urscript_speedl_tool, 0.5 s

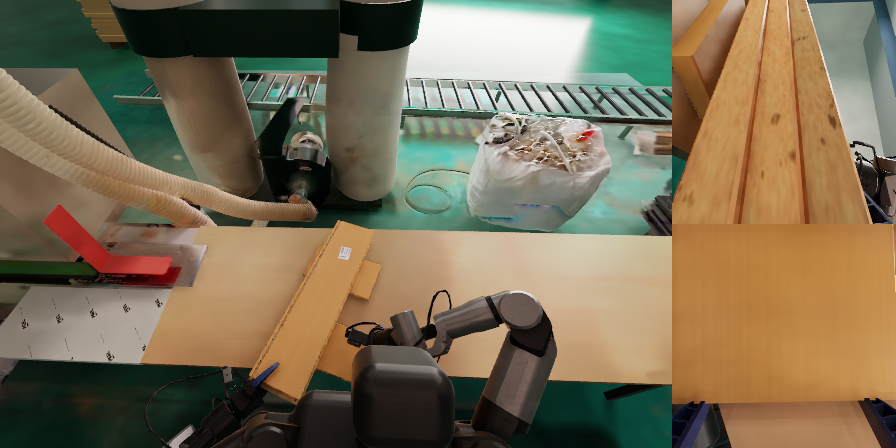R 78 1029 307, -38 91 14, 34 0 94, 102. L -187 971 248, 69 4 72, 2 -100 4, 55. Camera 1046, -1 76 65, 100 1 0

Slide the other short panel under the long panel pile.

speedl(in_tool([0.049, -0.011, 0.023, -0.04, 0.02, 0.08]), a=5) # right
rq_move(0) # right
speedl(in_tool([-0.001, -0.009, -0.001, -0.02, -0.01, 0.01]), a=5) # left
rq_move(219) # left
